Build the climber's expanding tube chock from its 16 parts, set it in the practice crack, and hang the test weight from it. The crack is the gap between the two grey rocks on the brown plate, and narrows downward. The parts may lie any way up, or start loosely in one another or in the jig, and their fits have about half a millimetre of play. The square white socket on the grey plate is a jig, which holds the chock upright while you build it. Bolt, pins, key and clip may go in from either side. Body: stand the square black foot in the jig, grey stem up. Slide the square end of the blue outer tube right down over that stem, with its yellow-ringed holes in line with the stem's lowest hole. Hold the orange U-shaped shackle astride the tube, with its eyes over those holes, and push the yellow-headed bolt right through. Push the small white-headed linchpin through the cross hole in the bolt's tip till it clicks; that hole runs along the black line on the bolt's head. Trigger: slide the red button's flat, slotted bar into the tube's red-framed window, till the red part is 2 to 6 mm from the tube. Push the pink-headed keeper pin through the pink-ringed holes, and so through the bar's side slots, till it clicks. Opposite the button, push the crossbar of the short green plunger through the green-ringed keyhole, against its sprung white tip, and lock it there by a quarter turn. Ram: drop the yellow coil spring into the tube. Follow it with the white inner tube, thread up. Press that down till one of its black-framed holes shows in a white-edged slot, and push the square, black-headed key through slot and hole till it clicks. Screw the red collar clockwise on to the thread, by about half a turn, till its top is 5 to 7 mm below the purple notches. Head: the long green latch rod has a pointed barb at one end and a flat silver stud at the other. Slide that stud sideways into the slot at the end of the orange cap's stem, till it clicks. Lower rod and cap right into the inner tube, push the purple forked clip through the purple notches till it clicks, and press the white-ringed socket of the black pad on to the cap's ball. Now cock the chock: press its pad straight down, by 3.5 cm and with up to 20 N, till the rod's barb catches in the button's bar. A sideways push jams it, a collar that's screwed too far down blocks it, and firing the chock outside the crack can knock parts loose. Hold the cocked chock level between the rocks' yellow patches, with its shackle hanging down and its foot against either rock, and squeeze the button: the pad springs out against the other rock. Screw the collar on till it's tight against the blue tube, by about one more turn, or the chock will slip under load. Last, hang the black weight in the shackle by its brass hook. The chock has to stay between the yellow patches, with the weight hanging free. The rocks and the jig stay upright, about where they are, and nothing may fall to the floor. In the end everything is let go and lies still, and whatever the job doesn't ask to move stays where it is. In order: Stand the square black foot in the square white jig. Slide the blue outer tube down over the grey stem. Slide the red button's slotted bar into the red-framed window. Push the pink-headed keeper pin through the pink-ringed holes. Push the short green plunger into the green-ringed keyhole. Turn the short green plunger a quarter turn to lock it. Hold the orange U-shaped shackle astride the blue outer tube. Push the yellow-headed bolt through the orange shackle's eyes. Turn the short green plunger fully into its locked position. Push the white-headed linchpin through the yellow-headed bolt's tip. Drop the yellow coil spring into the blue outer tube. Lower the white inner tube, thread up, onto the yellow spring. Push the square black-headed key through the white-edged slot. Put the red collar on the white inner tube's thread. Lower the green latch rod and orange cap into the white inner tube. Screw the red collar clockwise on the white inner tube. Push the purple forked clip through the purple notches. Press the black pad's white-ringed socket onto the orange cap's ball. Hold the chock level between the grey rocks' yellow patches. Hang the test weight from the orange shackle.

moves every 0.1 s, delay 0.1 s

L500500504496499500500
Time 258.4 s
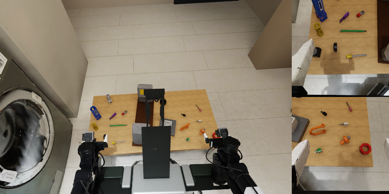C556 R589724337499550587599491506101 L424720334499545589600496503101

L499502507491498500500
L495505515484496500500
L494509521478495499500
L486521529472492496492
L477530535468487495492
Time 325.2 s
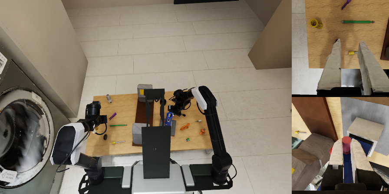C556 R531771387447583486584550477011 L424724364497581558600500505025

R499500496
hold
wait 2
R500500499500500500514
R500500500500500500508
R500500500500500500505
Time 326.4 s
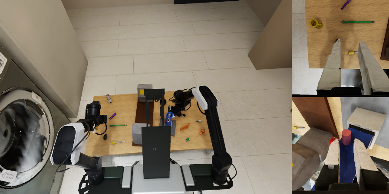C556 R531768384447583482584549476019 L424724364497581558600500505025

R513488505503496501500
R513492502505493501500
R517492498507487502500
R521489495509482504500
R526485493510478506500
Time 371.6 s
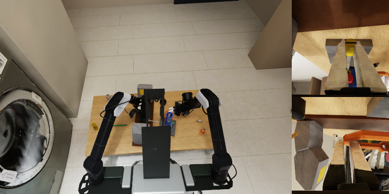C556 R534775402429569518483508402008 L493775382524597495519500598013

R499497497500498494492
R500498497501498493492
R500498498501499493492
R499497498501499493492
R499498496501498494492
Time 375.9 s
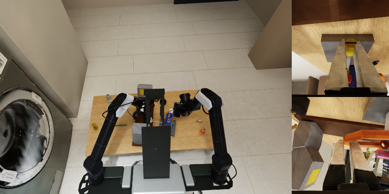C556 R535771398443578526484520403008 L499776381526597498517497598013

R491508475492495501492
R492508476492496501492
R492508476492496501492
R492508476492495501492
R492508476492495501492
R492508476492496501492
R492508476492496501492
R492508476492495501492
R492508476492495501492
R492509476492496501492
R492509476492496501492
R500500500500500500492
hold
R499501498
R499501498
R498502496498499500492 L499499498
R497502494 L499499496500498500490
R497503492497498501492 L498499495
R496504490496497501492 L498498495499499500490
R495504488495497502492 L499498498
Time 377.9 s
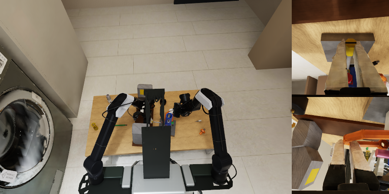C556 R534771397443578525485520403008 L500776380526597498515498599013

R494505486494497502492 L499498499
R494506484494496502492
R493507482493495502492
R497509485494497499492
R500503499500499500492
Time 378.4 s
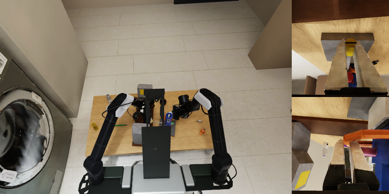C556 R532773390440578514489510401008 L500776380526597498515498599013

R501500504501500500492
R501500504
R501499506
R502499508
R503498510503501500492
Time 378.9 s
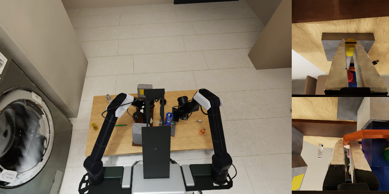C556 R531774387439579510492507401008 L499776380526597498515498599013

R503498511503501500492
R503498511503501500492
R504499511504501499492
R503499509503501499492
R502498507
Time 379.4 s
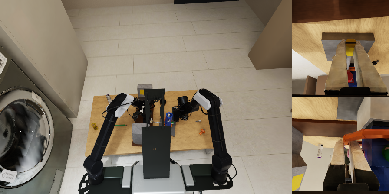C556 R531774388439579511492507401008 L499776380526597498515498599013

R502499505
R501500502
hold
hold
hold
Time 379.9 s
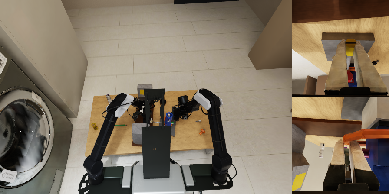C556 R531774389439578512491509401008 L499776380526597498515498599013

R502500502499501500492 L500500501499501500490
R503500504499502500492 L500501503498503500490
R504500505499503500492 L501501503
R503501503498503500492 L500501502
R502501502 L499502500
hold
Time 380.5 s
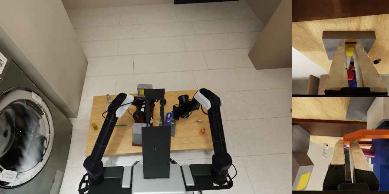C556 R532773391440578514488508401008 L500775380526596496517499598013

R501502498
R501502498
R501502498
R501502498
R501501498
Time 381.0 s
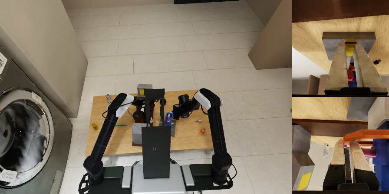C556 R532774391439578514488508401008 L500775380526596496517499598013

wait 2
L502500500
L505500499
L506500498500499500490
L507499498
L508499498
L509499498500500499490
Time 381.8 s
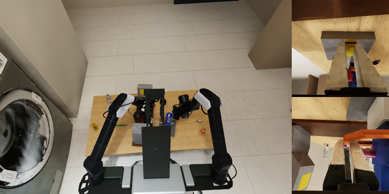C556 R532774391439578514488508401008 L501776380526596496516500599013

L508499497
L508498497499500500490
L507498498
L506498498
L505498498
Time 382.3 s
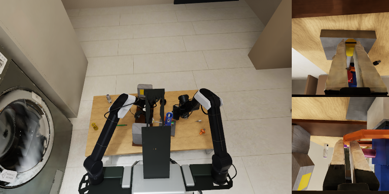C556 R532774391439578513488507401008 L503776380525597495516501599013

L504498498
L504498498
L504498498
L503498498
L502499499
L501499499
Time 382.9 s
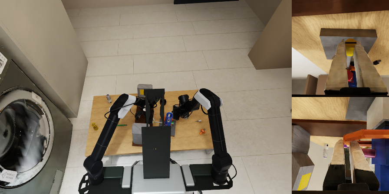C556 R532774391439578513488507401008 L503776380525597495515501599013

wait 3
L497498500
L493498501
L490496502500501501490
L487496503
L487497503500501502490
L489499503
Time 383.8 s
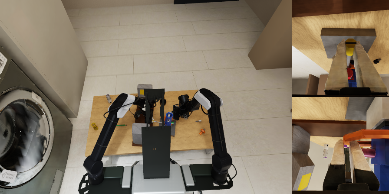C556 R532774391439578513488507401008 L502775380526597495517501598013

L493501503
L494502503
L495502503
L495502503
L495502503
L496502503
L497502502
L498501502
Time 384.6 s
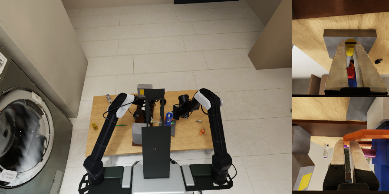C556 R532774391440579513487507401008 L500774380525597494518501598013

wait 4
L499501501
L499503501500500498490
L499503502500500496490
L498503501499500496490
hold
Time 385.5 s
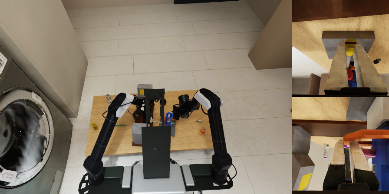C556 R532774391440578513487507401008 L500775381528596494518501598013

hold
hold
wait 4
L504499499500500501490
L506498499499501502490
L507499499
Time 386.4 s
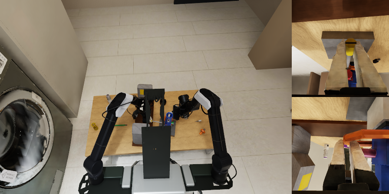C556 R532774391439578513487507401008 L499775381528596494518501598013

L508500499
L506501497
L506501498
L507501498
L508500498
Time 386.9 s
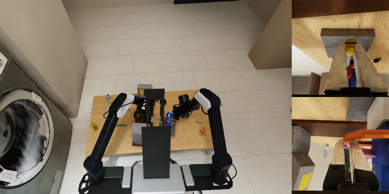C556 R532774391439578513487507401008 L501775381527596493518502598013

L508500498
L507499498
L506499499
L504499499
L503499499
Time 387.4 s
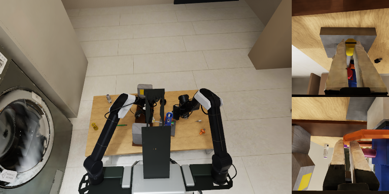C556 R532774391439578513487507401008 L503775381527596493518502598013

L503499499
L503500499
L502499499
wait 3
L505500498
L510500497
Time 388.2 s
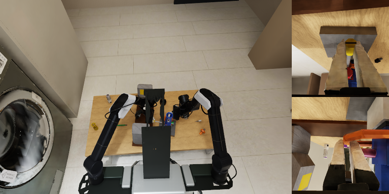C556 R532774391439578513488507401008 L504775381527596493518502598013

L514500497
L515499497
L514500497
L513500497
L514500497
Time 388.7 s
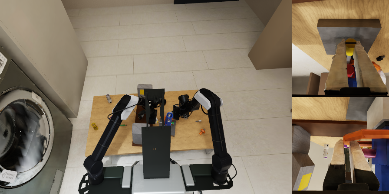C556 R532774391439578513488507401008 L510775379527596493518502598013

L513500497
L514500496500500499490
L514499497
L512499497
L511499497
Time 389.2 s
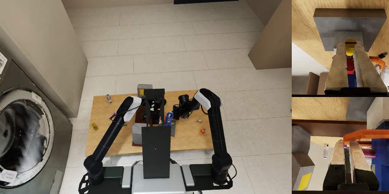C556 R532774391439578513488507401008 L515775378526596493518502598013

L512499497
L514499497501501497490
L513499497501501497490
L512499497500501497490
L512499497500501497490
